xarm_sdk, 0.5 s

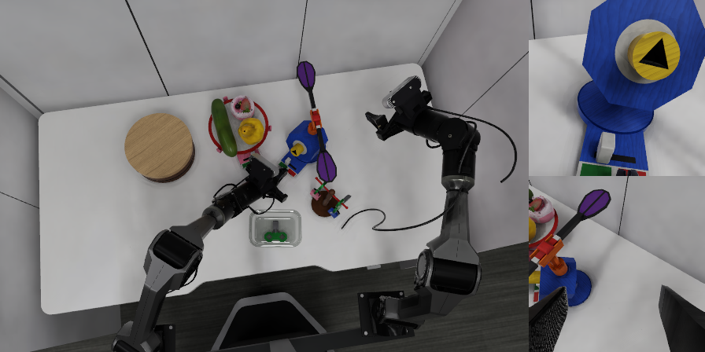R 455 -320 317, 65 37 -67, 55 -83 7, 69. L 407 -96 38, 45 -74 -49, -78 -59 18, 0. Camera 65 2 1257, 27 -3 -96, -13 -99 0
right.set_servo_cartesian([455.3, -320.3, 317.1, 173.8, -47.9, 38.0])
right.set_gripper_position(584)
left.set_servo_cartesian([407.2, -95.9, 37.9, 159.8, -58.4, -35.4])
left.set_gripper_position(0)

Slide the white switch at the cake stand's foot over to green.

right.set_servo_cartesian([455.2, -320.2, 317.3, 173.8, -47.9, 38.0])
right.set_gripper_position(592)
left.set_servo_cartesian([412.2, -89.0, 40.7, 158.3, -59.2, -25.0])
